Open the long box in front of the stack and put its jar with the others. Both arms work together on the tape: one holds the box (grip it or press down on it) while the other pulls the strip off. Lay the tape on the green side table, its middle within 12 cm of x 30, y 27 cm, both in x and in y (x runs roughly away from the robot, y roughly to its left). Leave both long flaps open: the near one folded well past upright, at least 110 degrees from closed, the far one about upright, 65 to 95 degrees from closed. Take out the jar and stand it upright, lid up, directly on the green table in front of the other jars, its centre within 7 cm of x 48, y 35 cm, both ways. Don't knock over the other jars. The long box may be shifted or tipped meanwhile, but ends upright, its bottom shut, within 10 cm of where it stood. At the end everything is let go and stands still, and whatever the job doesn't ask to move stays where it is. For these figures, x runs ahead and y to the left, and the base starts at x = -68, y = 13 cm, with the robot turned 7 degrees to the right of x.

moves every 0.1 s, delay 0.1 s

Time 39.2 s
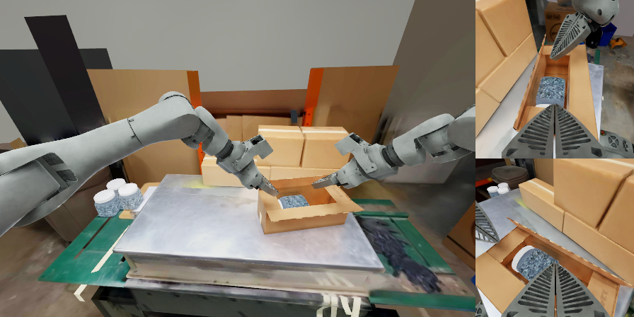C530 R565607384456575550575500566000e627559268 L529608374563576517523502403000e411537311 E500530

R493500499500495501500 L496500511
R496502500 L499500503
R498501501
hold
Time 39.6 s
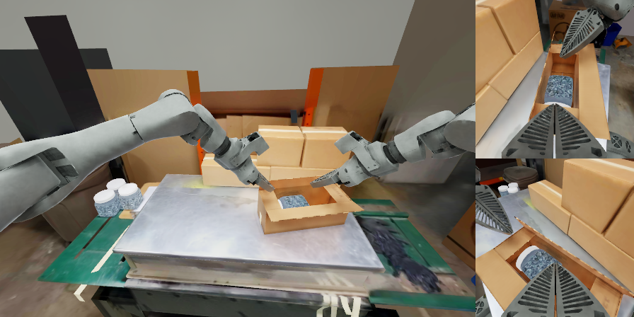C530 R564607384454575548572500569000e627560269 L528608377563576518525503403000e412536312 E500530

hold
hold
hold
hold
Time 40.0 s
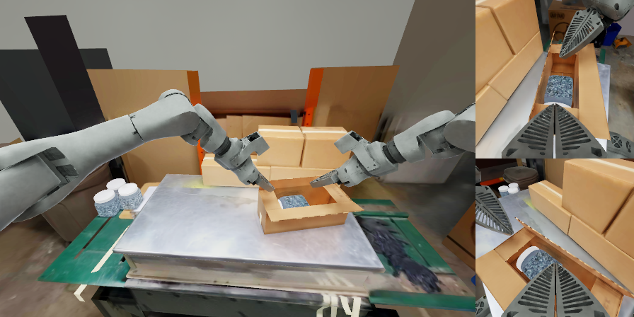C530 R564607384454575548572500569000e626560269 L528608377563576518524503403000e412536312 E500530

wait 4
R492503498500496500500 L501510500
R484505497500492500500 L501519500
R467507495501485500500 L500523501
R455509494501480500500 L500521502
R451507494501479501500e482517524 L500519502
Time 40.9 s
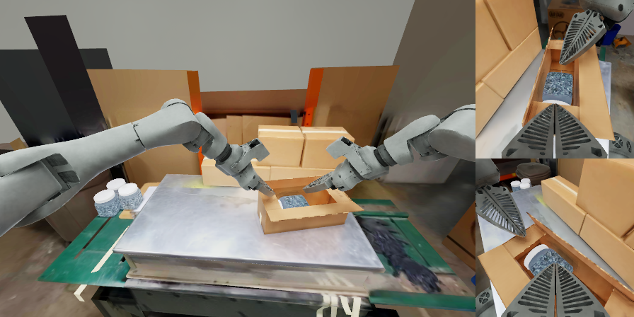C530 R555612381448576539561501579000e624563272 L529613377563576518524503403000e412538312 E500530

R454504496502481501500e481516524 L500518501
R465513496501487501500 L500511501
R476518498501492501500 L498508500
R487519500501497501500 L497508500
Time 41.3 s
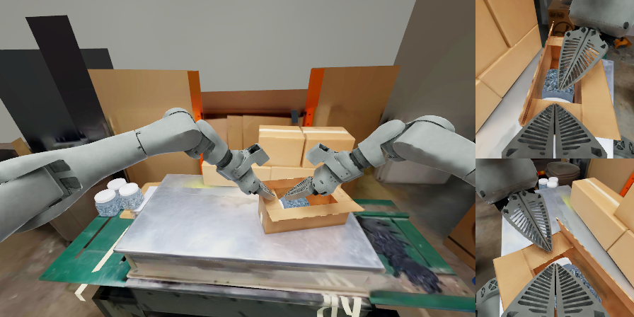C530 R539618379440575527542500591000e619569279 L530617377564575518524503403000e412540312 E500530

R492519499 L496508500
R497517498 L496508500
R499515498 L496508500
R502512499 L496508500
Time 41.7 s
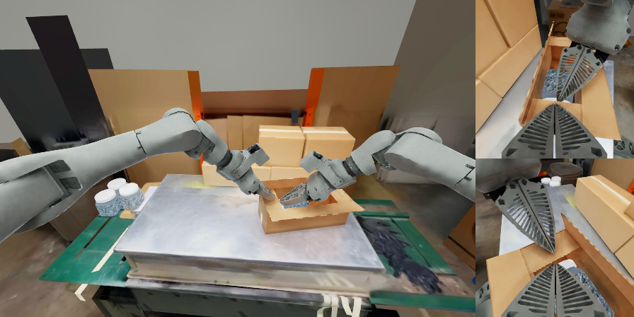C530 R537623379439574527541500591000e618571278 L530617377564575518524503403000e412540312 E500530

R504511499 L496508500
R507512498 L497508500
R510512498 L497508500
R512513499 L497508500
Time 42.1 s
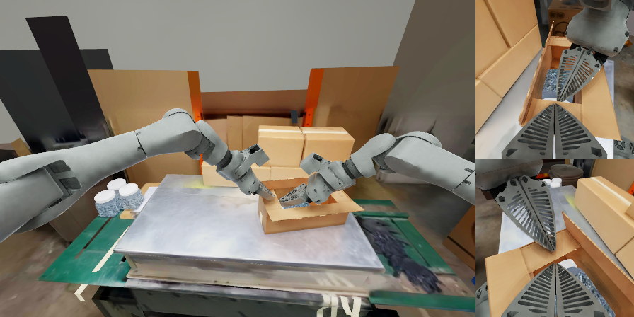C530 R536623379438573528540499592000e618572278 L530617377564575518524503403000e412540312 E500530

R514513499 L497508500
R517513500498501498500 L497508500
R519513502498502497500 L497508500
R519513503499502497500 L497508500
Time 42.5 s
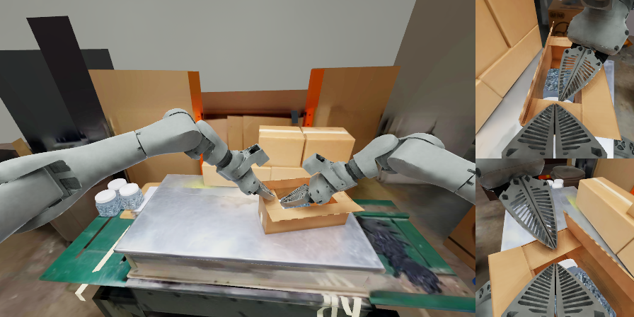C530 R538624379437573526539501592000e618571277 L530617377564575518524503403000e412540312 E500530

R520512504499502497500 L497508500
R520513504499502497500 L497508500
R515510502 L497508500
R516510502 L497508500
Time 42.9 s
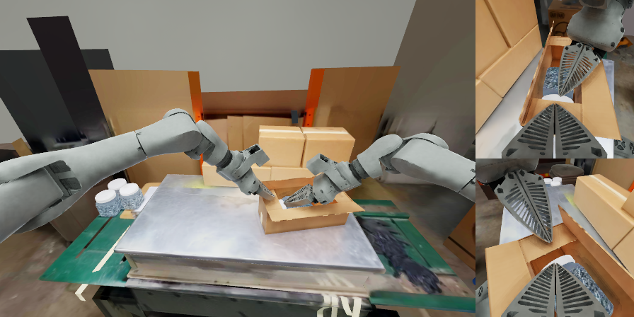C530 R541624380437573527540500592000e619571276 L530617377564575518524503403000e412540312 E500530

R516510502 L497507500
R516510503 L497508500
R516510503 L497508500
R517510503 L497507500
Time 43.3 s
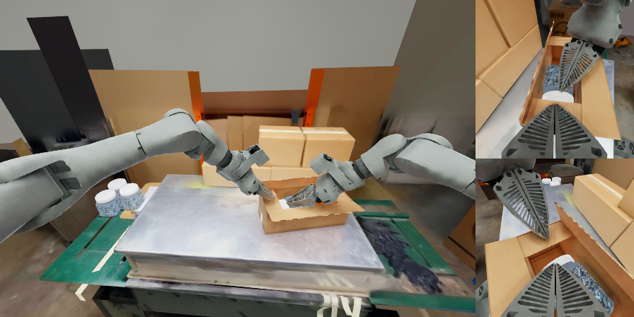C530 R544624380437573527540501592000e619570276 L530617377564575518524503403000e412540312 E500530

R517510503 L497507500
R517510503 L497508500
R517510503 L497508500
R515510503 L497508500
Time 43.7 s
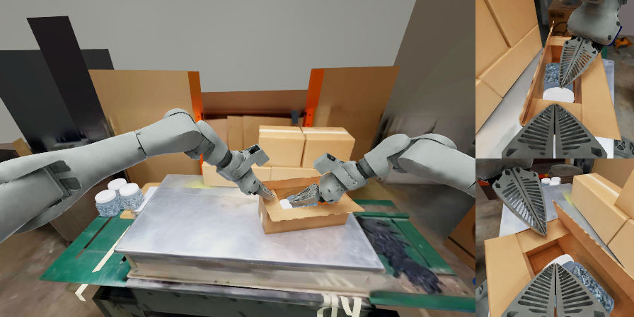C530 R547624380437573527540501592000e620570276 L530617377564575518524503403000e412540312 E500530

R512510502499501497500 L497508500
R507503503499501497500 L497503500
R503496504 L497498500
R504487504 L497490500
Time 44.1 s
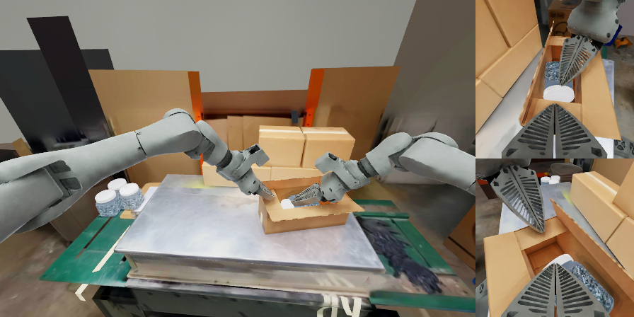C530 R549624381439575526541501591000e620569276 L529617377563575518524503403000e412539312 E500530

R505478503 L500482500
R515482504501496495500 L505485501500502504500
R524487507502494490500 L508494501501503507500
R538490510503490484500 L513500504502504512500
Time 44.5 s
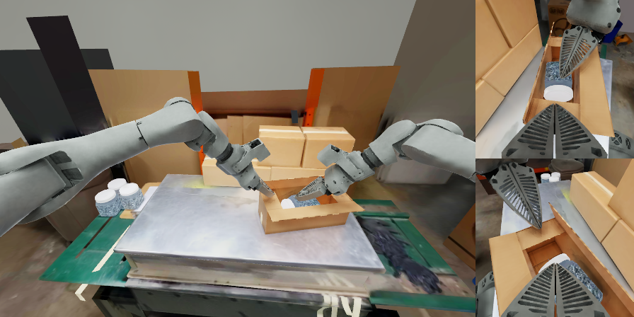C530 R552619381442578524538499593000e620566279 L529613377560578517524503403000e415536313 E500530

R547488512503486480500 L517503504502506516500
R546486514503486480500 L519501504503506516500
R540485515503487482500 L518498505503506514500
R534480517505490487500 L514498503502505510500e541472506
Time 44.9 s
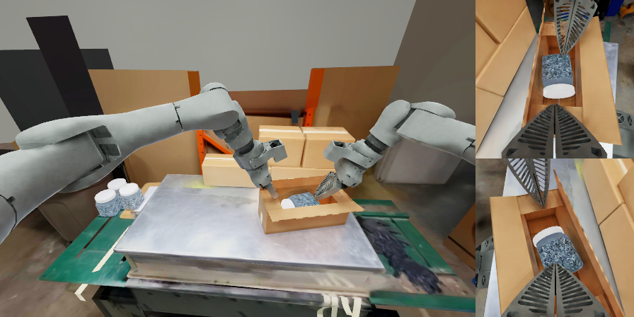C530 R569621381461591515519493598000e619557286 L533616378543589515516509402000e431526319 E500530

R527475518506493491500 L512496504502503507500e531476503
R514487510503497495500 L510495503502502503500
R506492506 L507496502
R502498502 L503498501
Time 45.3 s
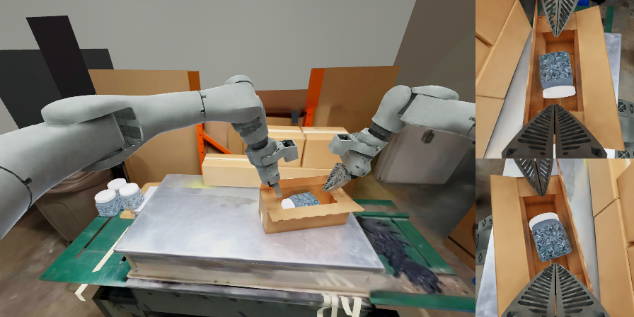C530 R577615385470594516511487599000e620547289 L536616379536592516511512401000e442519320 E500530

L503499501
L503499501
L503499500
hold
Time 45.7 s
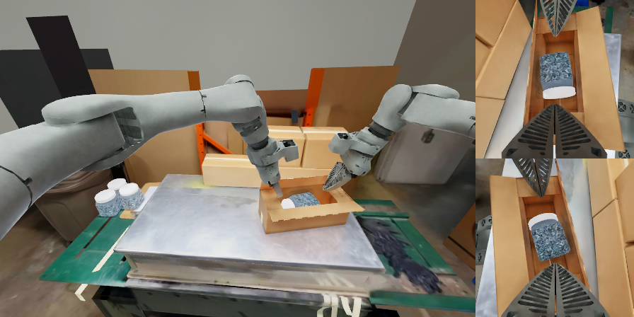C530 R578615386470594516511486599000e620547289 L536616379536592516511513401000e442519320 E500530

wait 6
R500508503 L503507501
R500516504 L506514500
R499526505 L508522500
R499532505 L508526500
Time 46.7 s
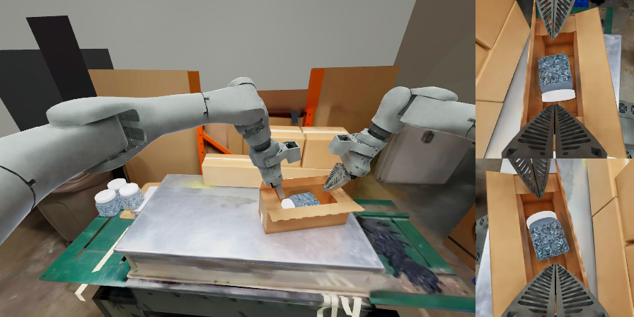C530 R578619387470594517510486598000e620548289 L539619379536592516511513401000e444521321 E500530

R497529503e499501502 L507525500
R495525500e500498501 L505522501e509506502
R494510505 L503520502e508504502
R494512503 L503514503
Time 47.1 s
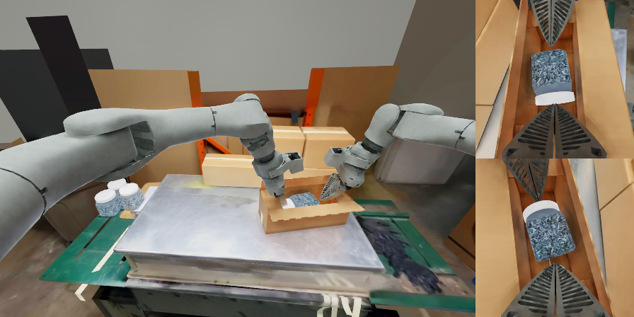C530 R577628388471594516510486598000e619549289 L541627378536592516511513401000e447524321 E500530

R495511500 L502509502
R496508498 L500507500
R497504499 L500504500
R498504499 L500504501
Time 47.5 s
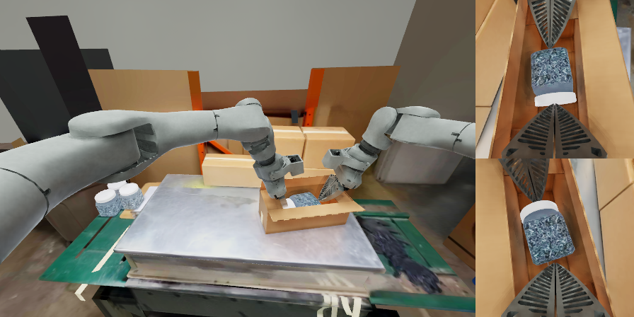C530 R577629388471594517510486598000e619550289 L542629379536592516511513401000e448525321 E500530

R498504499 L499504501
R498504499 L499504500
R498504499 L499503500
R499503500 L499503500
L499503500
L499502501
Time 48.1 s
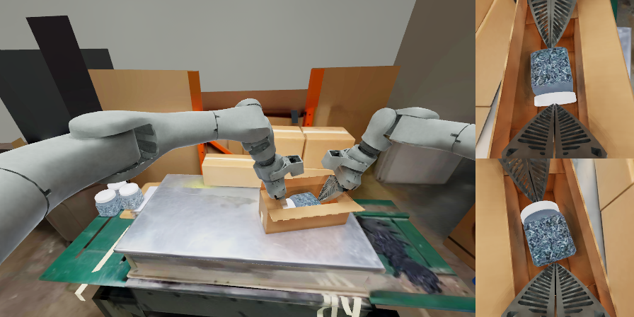C530 R576630388470594516510486598000e619550289 L542629379536592516511513401000e448525321 E500530

hold
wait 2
R498501500 L502501501
R495501500 L506500502
R493500498 L506495501
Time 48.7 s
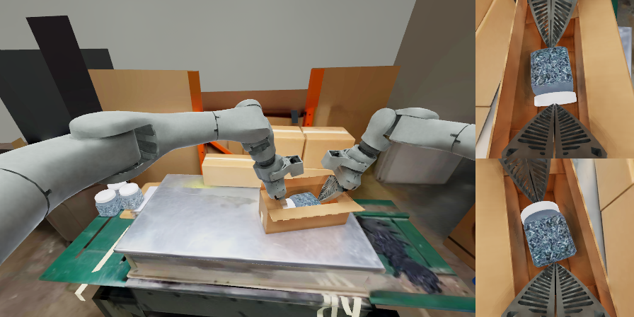C530 R576630388470594516510486598000e619550289 L542629379536592516511513401000e448525321 E500530

R493500496 L505490500
R490500495 L503485500
R489501495e503492500 L503481499
R491500497e502491500 L505485498
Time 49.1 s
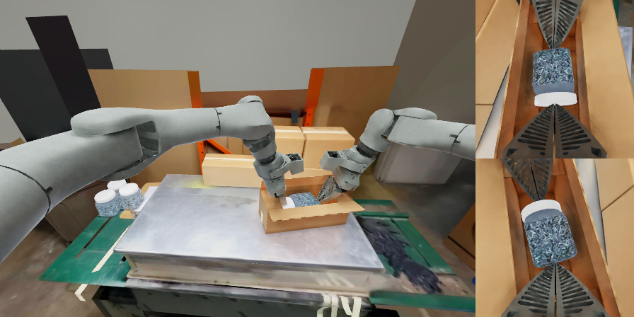C530 R575631387471594517511486598000e619550289 L541627379535592516512513402000e449524321 E500530

R486499496e502491501 L502488498
R484494499 L500488498e497487499
R478495497e502491501 L498487499e498485499
R481496498e501490502 L499487504
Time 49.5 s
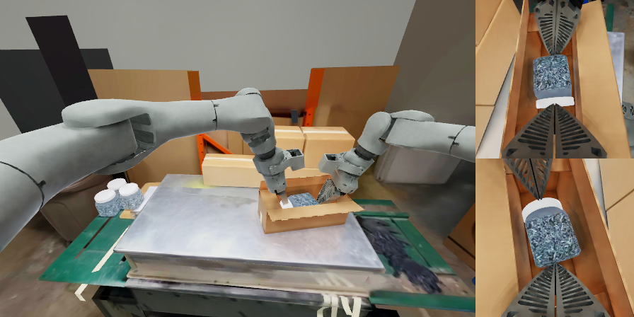C530 R572633385471594515511487599000e619549289 L541623378536592515511512401000e448520321 E500530

R490494505 L499490503502501500500
R489496504 L499493501
R491499501 L500495501
R492500500 L501496501502500500500
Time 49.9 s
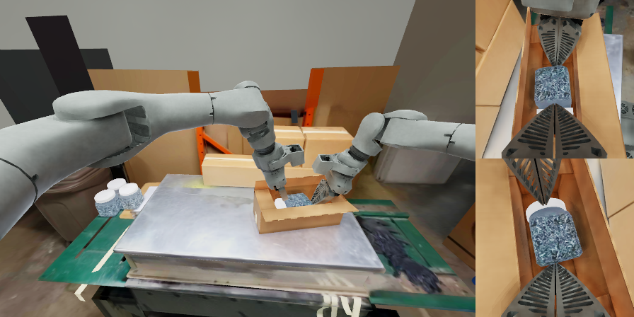C530 R568632385470594516510487599000e619547289 L541620378536592516510514401000e447517320 E500530

R492501500 L502496500
R492502500 L502497500501499500500e502493499
R493502500 L502498501501499500500e503492499
R494503499e500495502 L503495503503500500500
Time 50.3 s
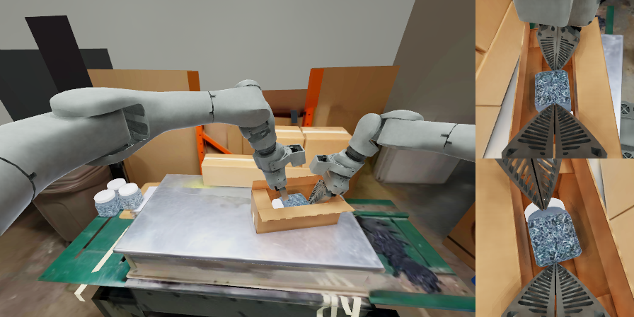C530 R566633385470594516510486598000e619547290 L541619378536592518511515402000e446516320 E500530

R494503499e500494502 L503496502
R494496503e500495502 L503498500
R494496503 L504499501
R495496503 L505500501501500501500
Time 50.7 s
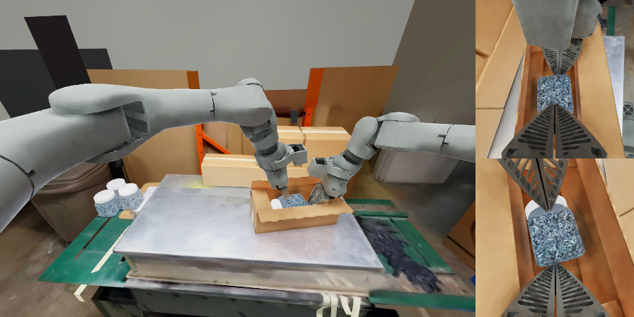C530 R564635384470594516511487599000e619546290 L542618379536591520510517402000e447515320 E500530

R497498501 L506500501
R497499501 L506500502
R497499501 L505500503502500500500e506494499
R497500501 L505501503e506493499
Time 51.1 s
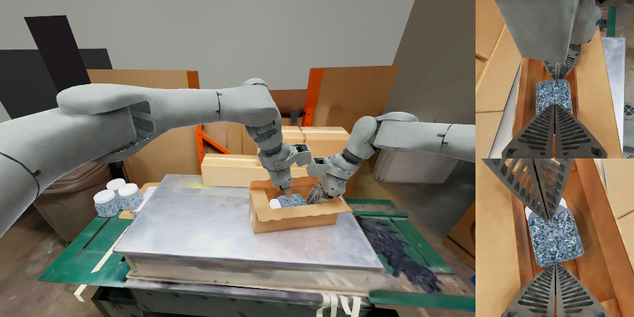C530 R563635384470594516510486599000e619546290 L544619378535591520510518402000e450515320 E500530

R497501501 L507497503
R497501501 L507498502
R498502500 L507500502501499500500
R498502499 L507501502
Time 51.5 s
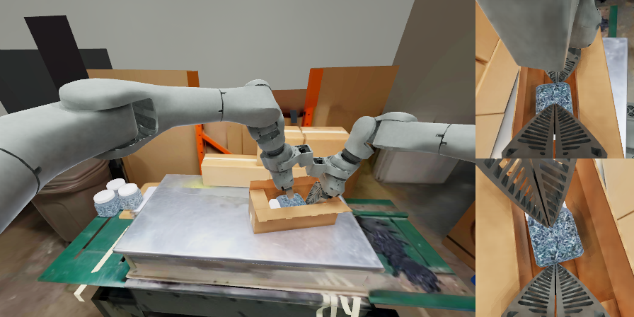C530 R563635385470594516510486598000e619546291 L546618379536591522510520402000e451514319 E500530

R498502499 L506502500501500500500
R499502499 L503502500
R499501499e501495501 L503502499
R498501499e501495501 L503503499e503497500
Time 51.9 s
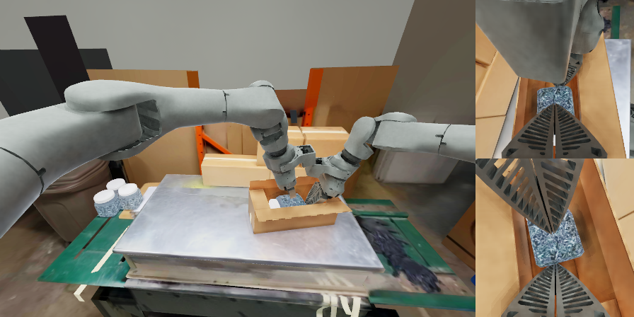C530 R563635384470594516510487599000e619546291 L548619380536590523510521403000e453514319 E500530

R497495503 L504503500e503496500
R498494504 L503499503
R499497502 L502499502
R499497502
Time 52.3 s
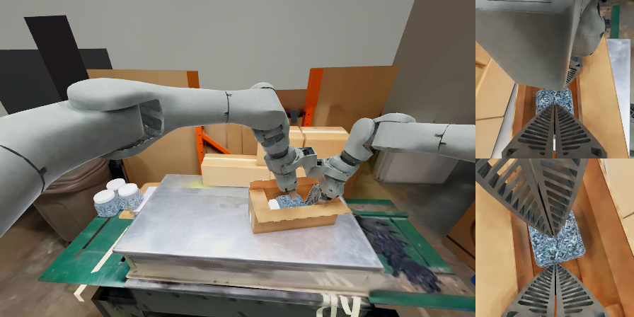C530 R562636384470594516510487599000e619545291 L549620379536591523510521403000e454514319 E500530

R499497502
R499497503
R500498502
hold
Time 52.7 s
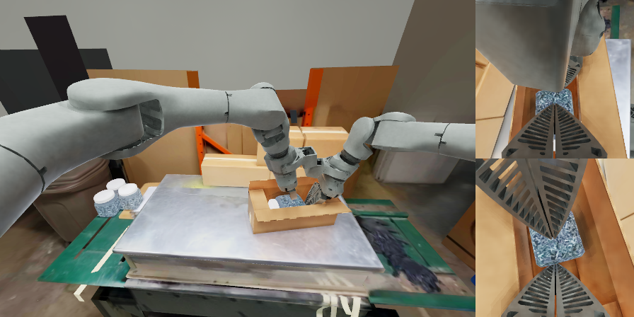C530 R562635384470594516510486599000e619545291 L549620379536591523510521403000e454514319 E500530

hold
hold
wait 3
R502496500 L493497500
R504490500 L486494499
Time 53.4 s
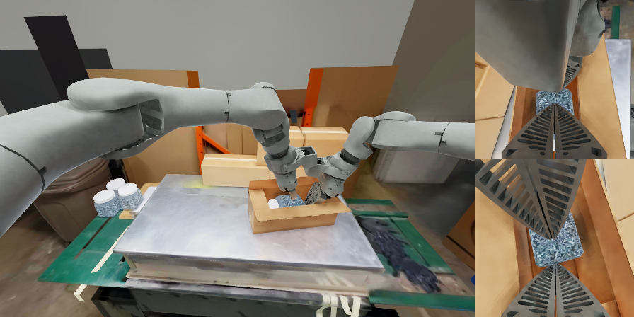C530 R562634384470594516510486599000e619545291 L549619379536590523510521403000e453513319 E500530

R506482502 L475490498
R508477503 L468488498
R511468505501502500500 L461492501496500500500
R514460507 L457498502493500500500
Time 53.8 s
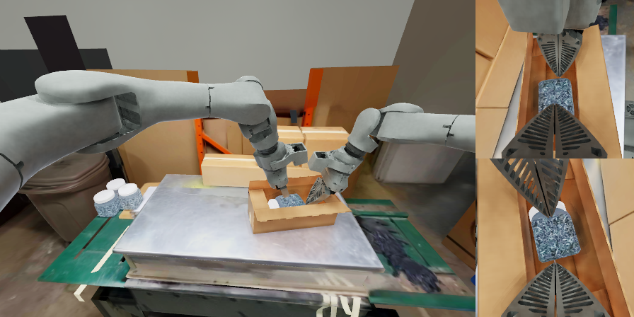C530 R564628383470594515510488599000e619542290 L539616378536591522510520402000e445511319 E500530

R512465508 L465499504495500500500
R510473508502502499500 L475499503496501499500
R506485506 L488500501
R503493505 L495499502
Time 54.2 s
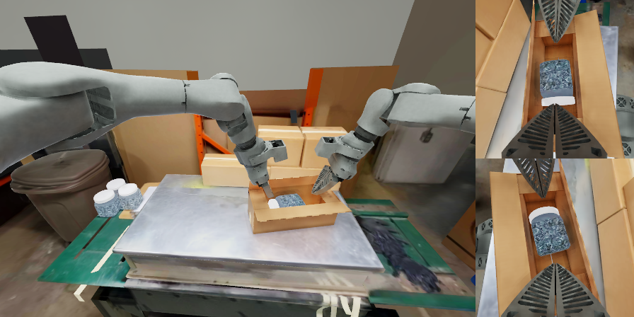C530 R567617384470594516512487598000e620538290 L527616379536592515509513401000e437509317 E500530

R502498503 L498500501
R502498503
R502498503
R502498504
R501499503
hold
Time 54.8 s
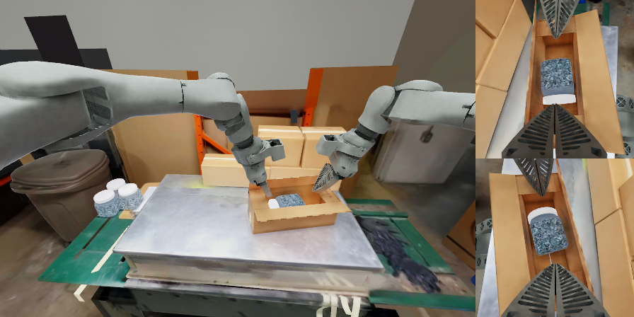C530 R568615385471594517513486598000e620538289 L527616379537592515509513401000e436509317 E500530

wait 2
R492501499500502503500 L498500500500499498500
R483501498499504506500 L496499499499498495500
R466503492498508513500 L492499499498496489500
R454504490498511517500 L488499499498494485500
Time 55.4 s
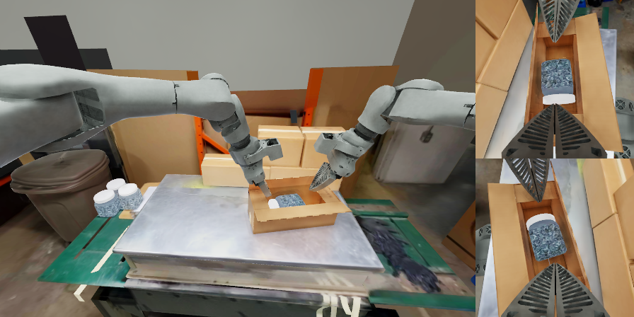C530 R560614385463591520520487597000e621539288 L526614379543589515512511401000e429511316 E500530

R450507487498512519500 L484499499497493484500
R448508486497513520500 L484499498497494483500
R457510486497511516500 L488501499498495487500
R467512488497508512500 L490505499498496491500
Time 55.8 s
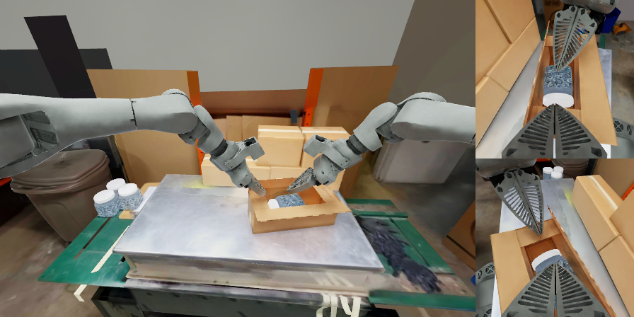C530 R540614382444579526538496592000e624544284 L521613378560579516521505402000e413517311 E500530

R478518492498505507500 L495508500499498495500
R485525495499502504500 L498512500
R491525496 L500514500
R494524495 L500514500
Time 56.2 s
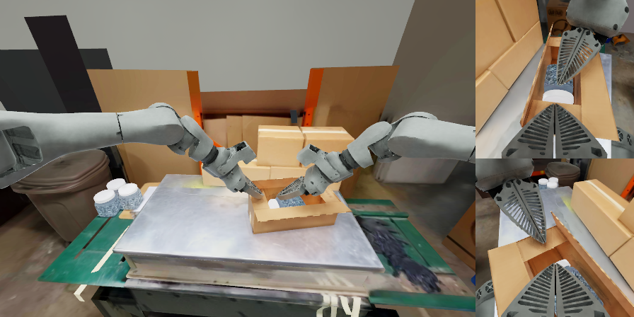C530 R534620381440575528542499591000e624548282 L520617378563576517522503403000e409521309 E500530

R499518496 L500509501
R501515497 L498508501
R503513497 L496508501
R505514497 L496508501
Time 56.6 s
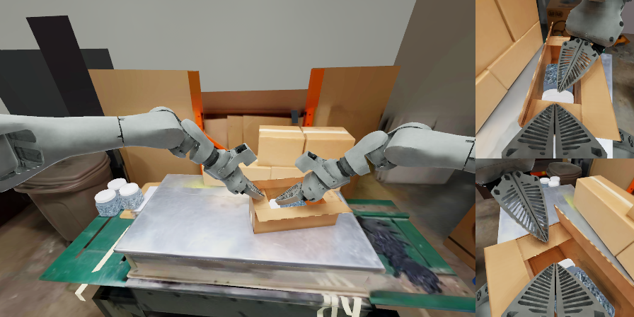C530 R533623381440574528542500591000e624549281 L521617378564575517522503402000e409522310 E500530

R507514496 L496508501
R510515495 L497508501
R513515496 L497508501
R514515498 L496508501
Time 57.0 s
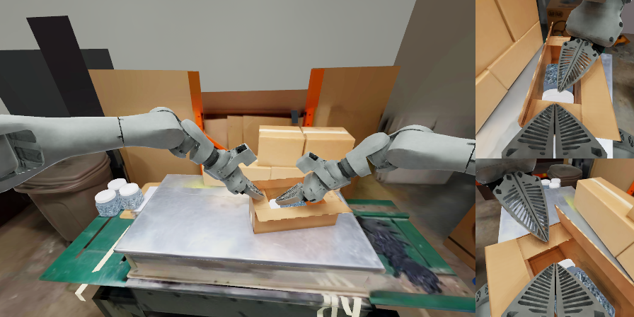C530 R534623380438573528541500591000e624550280 L520617378564575517522503402000e409522310 E500530

R516515500498502498500 L496508501
R512511499 L496508501
R513511500e501507498 L496508501
R513511501e500507498 L496508501
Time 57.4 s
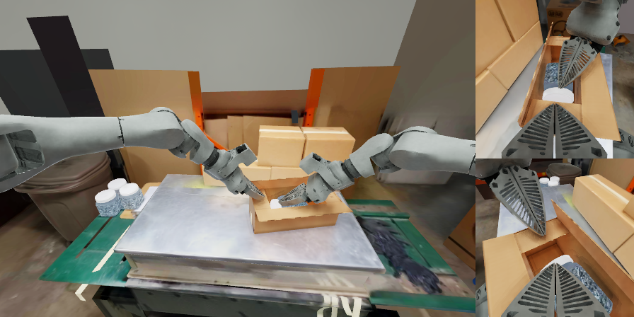C530 R537624381439574528542500591000e625550280 L521617378564575517522503402000e409522310 E500530

R509512499 L496508501
R507511498 L496508501
R504505499 L496503501
R501498500 L496499501
